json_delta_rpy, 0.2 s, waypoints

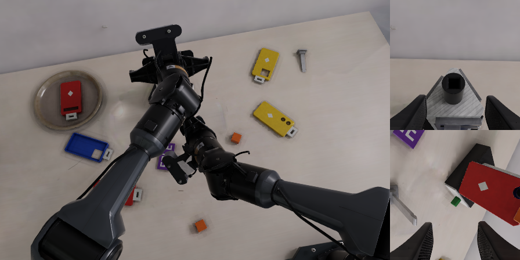R 373 -40 135, 71 7 -70, 64 35 68, 40. L 516 -10 231, 80 -1 -59, -1 -100 0, 55. Camera 116 11 764, 37 -8 -92, -21 -98 0

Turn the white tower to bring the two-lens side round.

{"right": {"position": {"x": -2.1, "y": -5.0, "z": -6.3}, "rotation": {"roll": -8.5, "pitch": -0.2, "yaw": 9.5}, "grip": 0.41}, "left": {"position": {"x": 26.8, "y": 1.5, "z": -16.8}, "rotation": {"roll": -0.2, "pitch": -0.1, "yaw": 0.5}, "grip": 0.56}}
